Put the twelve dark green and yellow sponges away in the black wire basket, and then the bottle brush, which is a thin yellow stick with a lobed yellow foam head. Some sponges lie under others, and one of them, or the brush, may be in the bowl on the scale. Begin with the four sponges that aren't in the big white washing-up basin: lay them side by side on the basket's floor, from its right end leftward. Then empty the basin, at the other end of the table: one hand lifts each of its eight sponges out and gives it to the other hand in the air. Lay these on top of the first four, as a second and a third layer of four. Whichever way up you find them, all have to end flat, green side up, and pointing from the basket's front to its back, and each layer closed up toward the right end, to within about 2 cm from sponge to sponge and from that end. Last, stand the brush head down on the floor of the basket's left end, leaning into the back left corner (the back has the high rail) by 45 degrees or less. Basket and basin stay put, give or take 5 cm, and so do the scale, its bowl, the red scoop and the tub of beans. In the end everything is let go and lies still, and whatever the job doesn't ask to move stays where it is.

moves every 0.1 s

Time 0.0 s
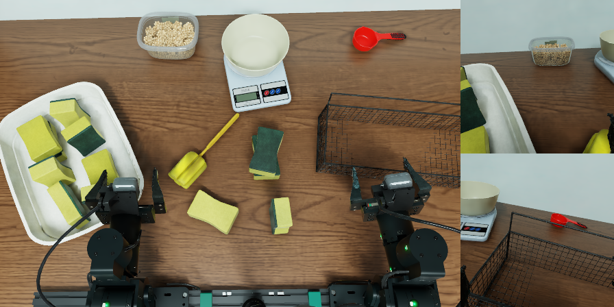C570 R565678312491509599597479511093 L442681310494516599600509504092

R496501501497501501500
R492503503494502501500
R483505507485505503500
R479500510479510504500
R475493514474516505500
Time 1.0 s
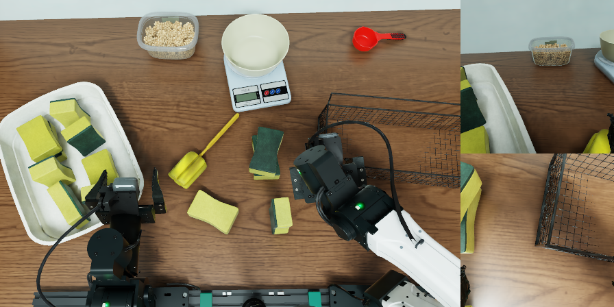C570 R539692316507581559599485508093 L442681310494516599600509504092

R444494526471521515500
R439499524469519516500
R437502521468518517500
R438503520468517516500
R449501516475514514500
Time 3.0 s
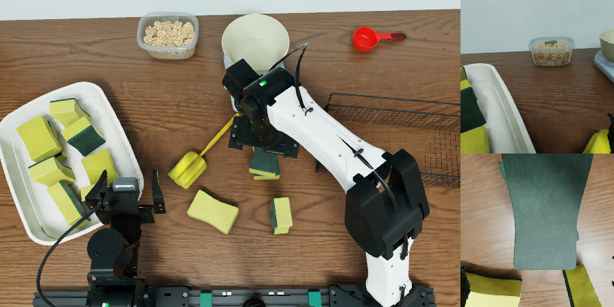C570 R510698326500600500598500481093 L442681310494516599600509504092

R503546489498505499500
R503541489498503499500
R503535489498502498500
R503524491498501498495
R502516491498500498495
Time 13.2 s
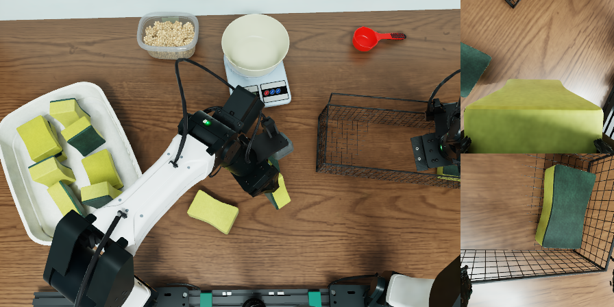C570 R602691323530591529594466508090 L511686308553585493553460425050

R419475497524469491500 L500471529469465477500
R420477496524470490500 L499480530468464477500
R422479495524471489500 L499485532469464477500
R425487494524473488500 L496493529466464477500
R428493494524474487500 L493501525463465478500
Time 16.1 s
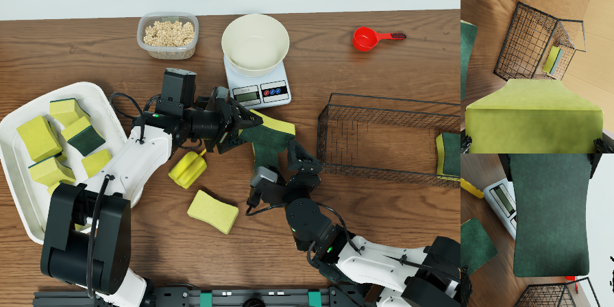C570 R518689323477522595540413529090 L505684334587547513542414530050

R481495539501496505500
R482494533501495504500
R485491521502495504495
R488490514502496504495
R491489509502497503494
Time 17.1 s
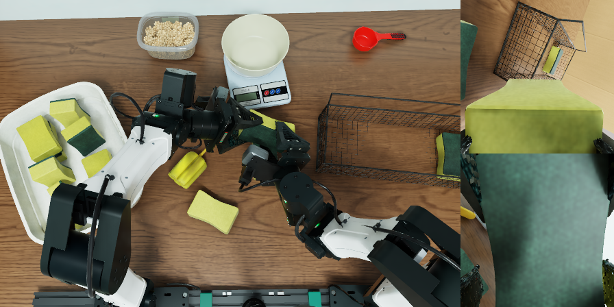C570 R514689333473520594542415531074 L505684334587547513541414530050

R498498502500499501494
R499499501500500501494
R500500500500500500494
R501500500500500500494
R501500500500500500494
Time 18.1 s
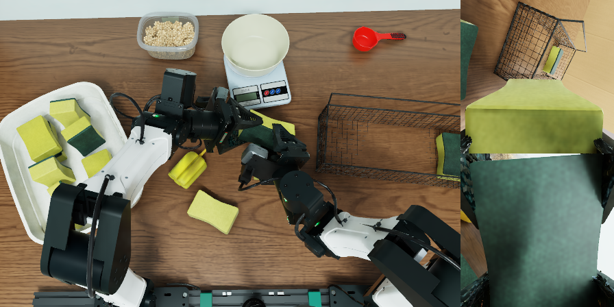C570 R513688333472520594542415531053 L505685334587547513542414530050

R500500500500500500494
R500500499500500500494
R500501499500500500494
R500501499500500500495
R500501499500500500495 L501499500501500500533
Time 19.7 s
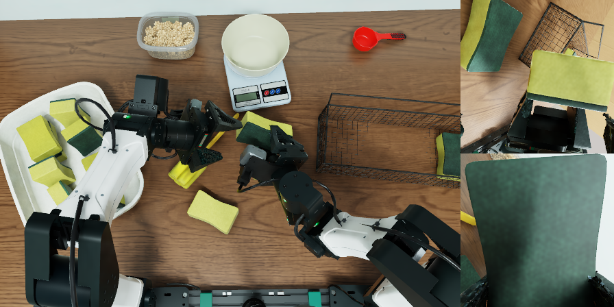C570 R512689333470521593541415532050 L490683325580558513547425546088

R506475500 L452521464486485529500
R508458501503502502500 L454532459481482534500
R514447502504504506500 L473538457478479536500
R520446503503505507500 L491539457476477538500
R538462501495512510500 L508538455475475538500
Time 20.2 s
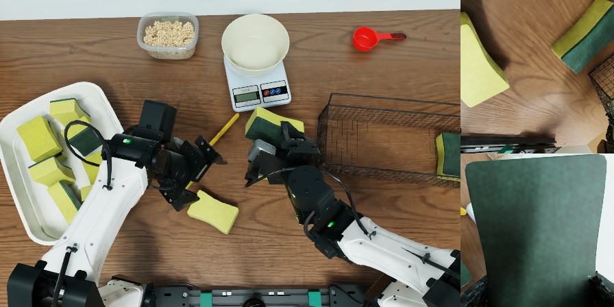C570 R519680331475526593540415535050 L483692306548587505561462570090

R550473500488517514500 L513537457475472538500
R563482500482523518500 L508531468480473532500
R568484501479527522500 L504525480485475527500
R569486501479529525500 L499512495493481517500
R566488501479529526500 L500504503498488510500
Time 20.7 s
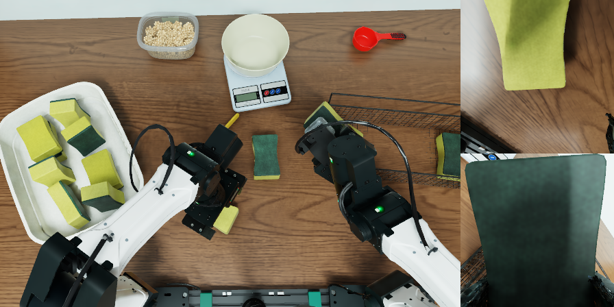C570 R550682330505558581564435542050 L488702293519598491550499587090

R561490501482529528500 L498501505500492506500
R555492501484529529500 L500501504500496504500
R550498501484530530500 L500501503499498503500
R548501500485531530500 L501501502499499503500
R548500501486532529500 L500501502
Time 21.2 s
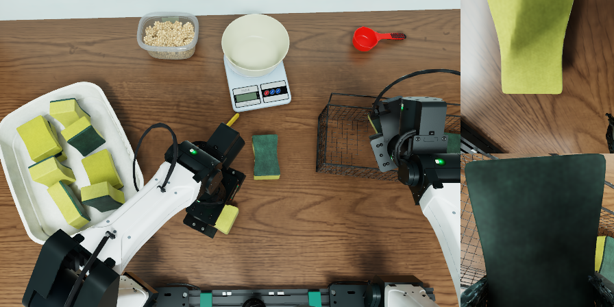C570 R576683328516581557592467522050 L487702294517598491546500589090

R549499501486532528500
R545503504489529525500
R541506505491525522500
R530516506495516516500
R523522508499509510500
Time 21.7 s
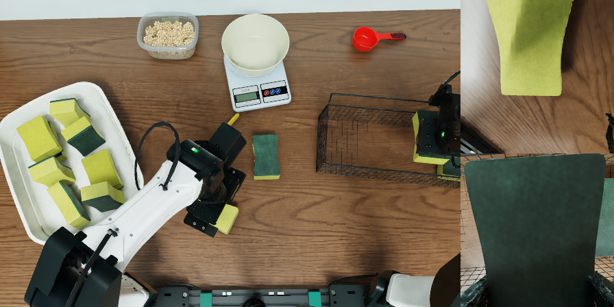C570 R598690328509594532599496485050 L487702295515598491546501589090

R516526509501503506500
R514531507501501504500
R509531501499499504500
R504526496497498504500
R500515496498498503500
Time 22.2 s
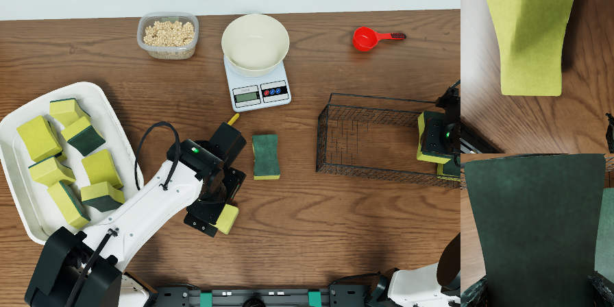C570 R604699332508594533598499481050 L487702295515598491546501589090

R498508497499498502500
R497505496499498502500
R497505496499498503500
R497505496499498503500
R497505496
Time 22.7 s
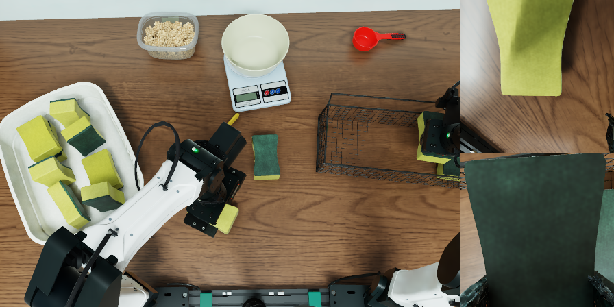C570 R604700332507594533598499482050 L487702295515598491546501589090

R497505496
R498503497
R499502498
hold
hold
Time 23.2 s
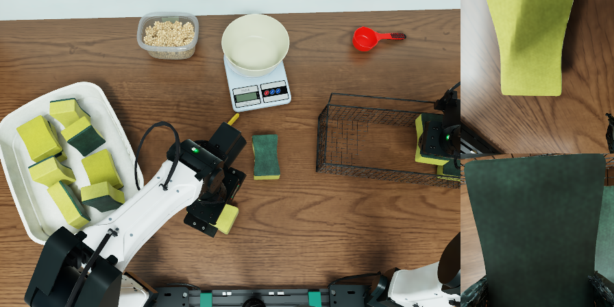C570 R604701331505594533599501483050 L487702295515598491546501589090

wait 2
R501512499 L501510498
R501524499 L502520497
R501539500 L503537493
R500547499500501500500 L501551486498499502500
R503539498 L499549485496498503500
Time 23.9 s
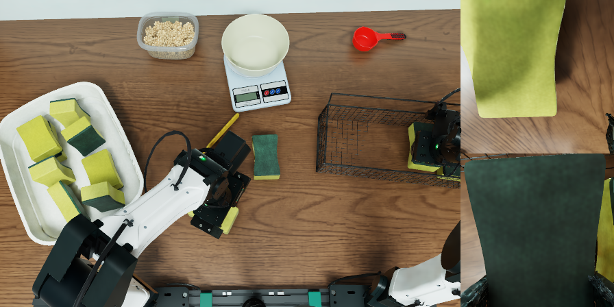C570 R604715331505594533598501483050 L490712295517598493547498588090

R506527497 L497540486496498503500
R514511500 L496525490497498502495
R517503501 L496516490498498502495
R515501501501500498517 L496509492498498501494
R513499503501500498517 L496508492499498501494
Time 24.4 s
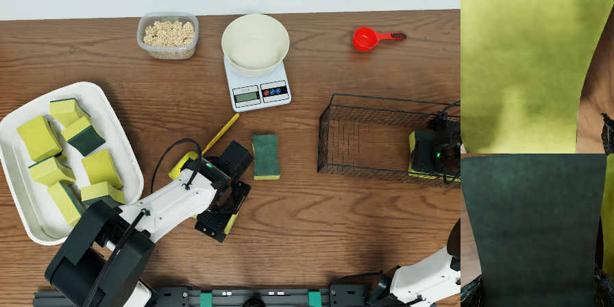C570 R607721329503595531598503482061 L490719294516598492547500588082

R508498505501500497510 L495508492498498502494
R505495507502500497500 L495507492498498502494
R505494508502500497500 L497505495499499501494
R505494508502500497500 L498503497500499501494
R505494508502500497500 L499502499500500500494
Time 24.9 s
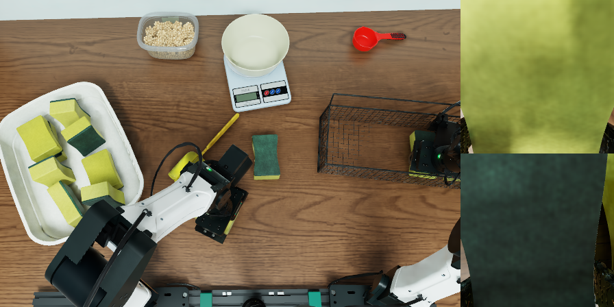C570 R608721328503595531598503482066 L489721292515598490545502589071

R505494508502500497500 L499501500500500500494
R505494508502500497500 L499500500500500500494
R505494508502500497500 L500500500500500500494
R505494507502500497500 L500500501500500500494
R504495506 L500500501500500500494
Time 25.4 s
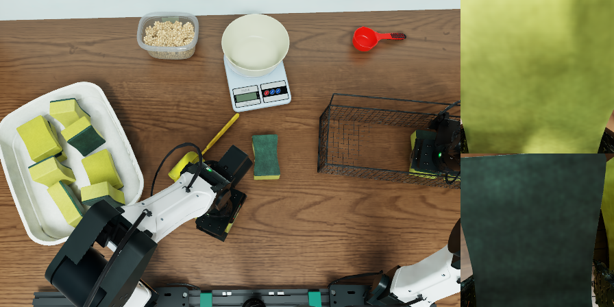C570 R608720329504595532598502482066 L489721292515598490545502589060

R503496503 L500500501500500500494
R501498502 L500500501500500500494
R500498501 L500500500500500500494
L500500501500500500494
L500500501500500500494
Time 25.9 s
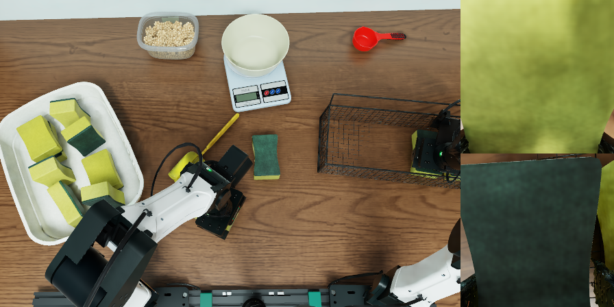C570 R609720330505594533598501481066 L489721292515598490545502589051

L500500500500500500495
L500499500500500500495
L500499501501500500507
R500492501 L500494501
R500486501 L500488500
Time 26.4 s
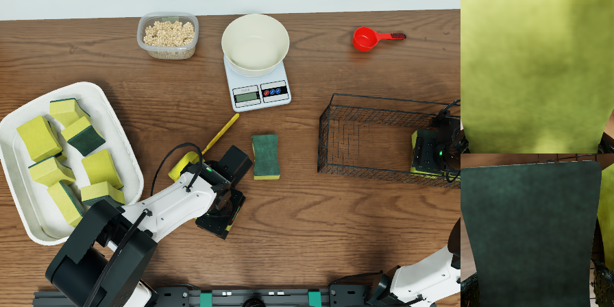C570 R609720330505594532598501482066 L489721292515598490545502589051

R500472500 L501474502502501498500
R499460500 L504460504504502496500
R491451501506501504500 L514450512512506485500
R481450501510502509500 L520448515518510477500
R459453496516505521524 L522450513522515470500
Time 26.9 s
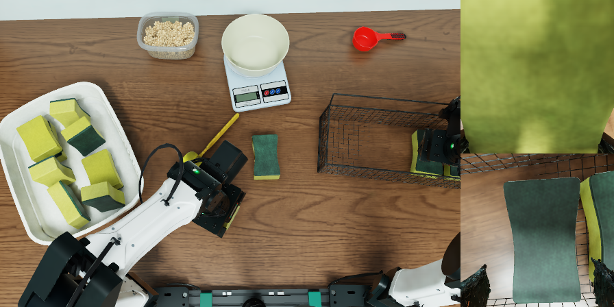C570 R607707329503594533598503481066 L490709293522598497548492587051

R440454495521506531524 L522455509523518466500
R424456490524507540512 L519460502522521466500
R414462485523507546500 L520461499521523466500
R411463485523506549500 L522460497522524465500
R411461485523505551500 L523459495523525465500
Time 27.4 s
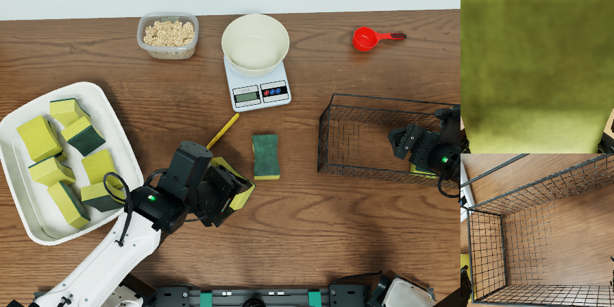C570 R581685327473568568586549484090 L499692301567570524546436561051

R411467482517500553500 L523458493523525465500
R411476479509495555500 L522457491522526465500
R413489476498486555500 L519460489520525467500
R416498473490479554500 L517464486518524469500
R422503472482473549500 L514473485513522475500
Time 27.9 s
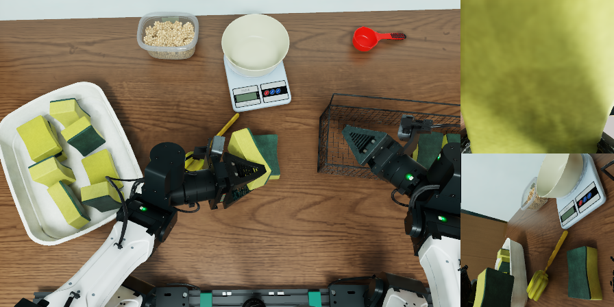C570 R548671324435523572545588513090 L507674305595523523519403517051

R426507471476469545500 L511481484507520480500
R432510472472467537500 L506488486502516486500
R436513471468466531500 L503495487498512491500
R452514474469472522500 L500499489495508496500
R465516478471477515500 L499501491495506498500
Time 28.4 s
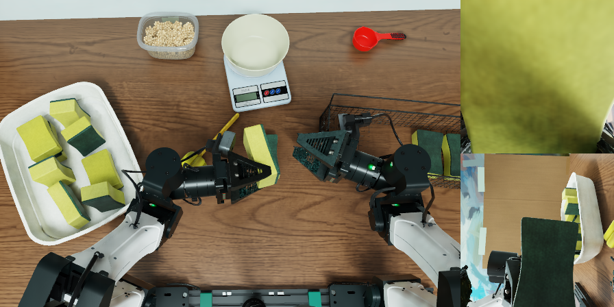C570 R522668318407500537503600507090 L510669303599505510504400507051

R482514484478486509500 L499500493497504499500
R492512488484492504500 L498500494498503500500
R498509491490496502500 L498500495
R499508492494497501500 L498499495
R499508493495497500500 L498498496
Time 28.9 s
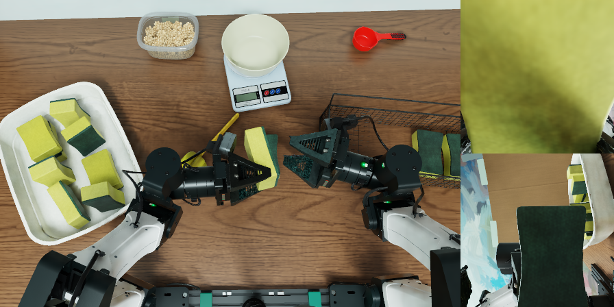C570 R519669316405499530497600495090 L510669302600505508504401509051

R499509493495497500500 L499499497
R499509494496498500500 L499498498
R500508495496499500500 L500498499
R500505497
hold
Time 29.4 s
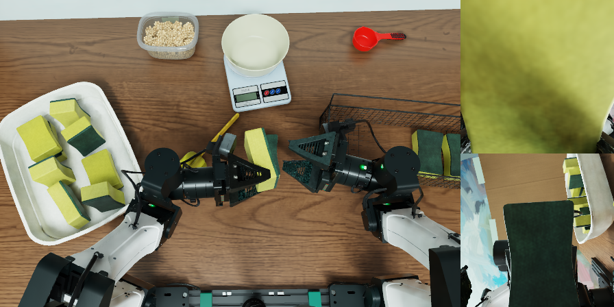C570 R519671314404500528497599490090 L510669302600504507504400509051

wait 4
R489500505
R478501509500500501500
R465500516
R460494525502504502500
R471489526504506502495
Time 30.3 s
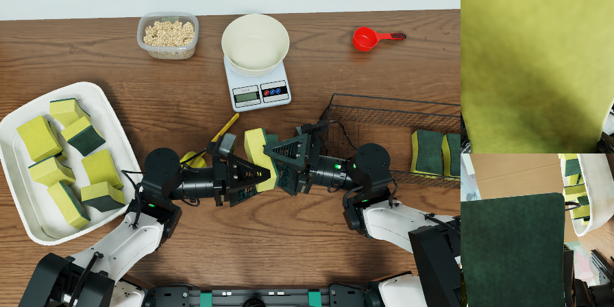C570 R507674313402501521498599487090 L510669302600504507504401509051

R485488524504507502495
R496489519504507502494
R498489515504506502494
R499490513503505502494
R499491512503504501494
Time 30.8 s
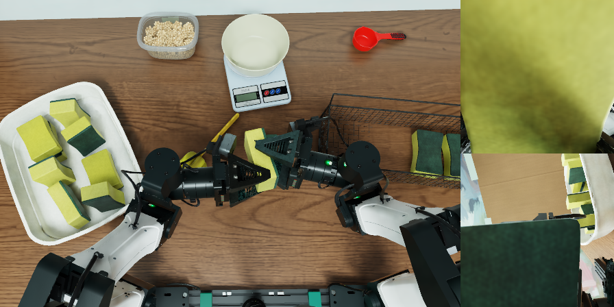C570 R504673316403500524497599488079 L510669302600505507504401509051

R500491511503503501494
R500491511503503501494
R500493509502503501494
R500496506501502500494
R500498503501501500494
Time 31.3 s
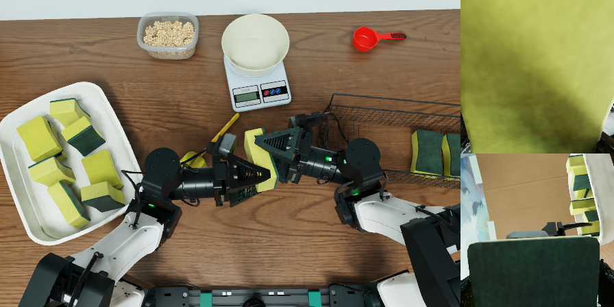C570 R504671318404499527496599490068 L510669302600505507504401509051

R500499501501500500494
R500500500500500500494
R500500500500500500494
R500500500500500500494
R500500500500500500494
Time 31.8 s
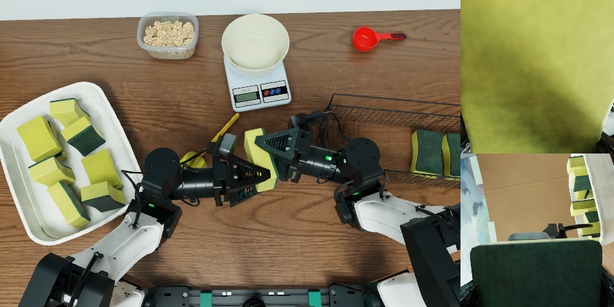C570 R504671319404499527496599490058 L510669302600505507504401509051

R500500500500500500494
R500500500500500500494
R500500500500500500494
R500500499500500500494
R500501499500500500494
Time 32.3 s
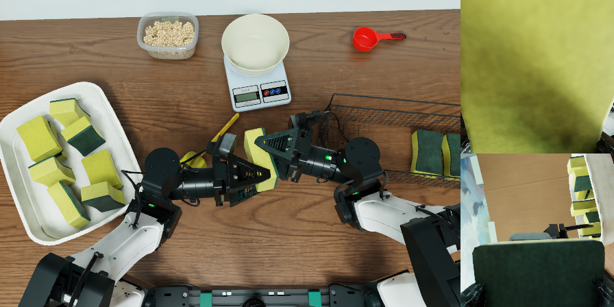C570 R504671319404498527496599491051 L510669302600505507504401509051

R501501499500500500495
R500501499500500500495 L500500500500500499532
R500501499500500500507 L500500500500500499531
L500501500500500500515
L500504500
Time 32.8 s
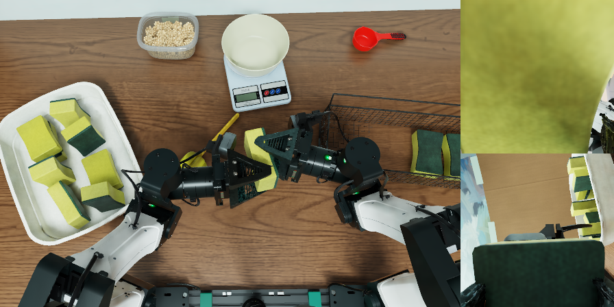C570 R504671319404498527496599491051 L510668302600503507503400508082

L500503499
L500503499
L494503499
L489503499
R505502500500500497500 L473501501499499500500
R509503501500501495500 L461498501501498500500
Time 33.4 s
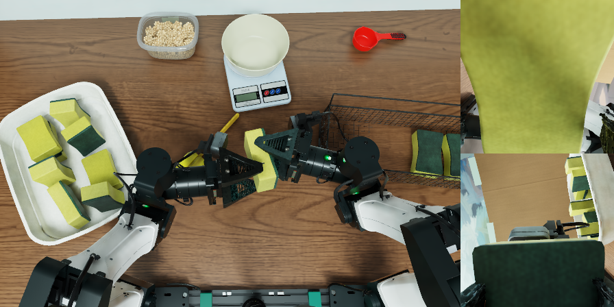C570 R504673319404501527498599488051 L504669304599505511503401511082

R518501503503502490500 L453497509502493500500
R528493505508503487500 L452497515503490500500
R533487507513502484500 L462498515503491500500
R534480509518500483500 L474499510503493500500
R537479511521499480500 L487499503503498500500
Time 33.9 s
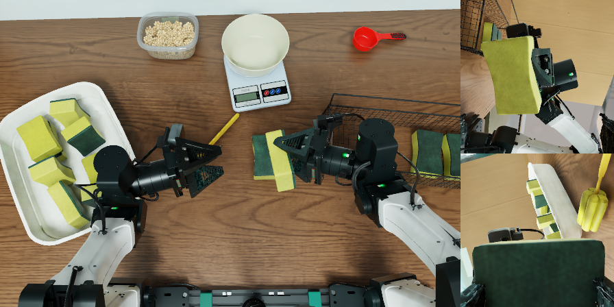C570 R517680321409526533519595476051 L488669311596504527501401511082

R540480512522499477500 L494499499
R548482515524499472500 L498499497
R556484519525500467500 L499499497
R567487524525501460500 L499499497
R574490526524502455500 L499499497
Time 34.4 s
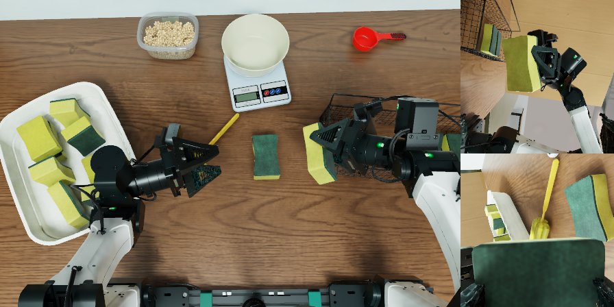C570 R538679325427555540553583482051 L487669311596504527501401511082

R580496528521502451500 L499499498
R583503527517504450500
R586506524513506449500
R588506521509507449500
R587507519507508451500
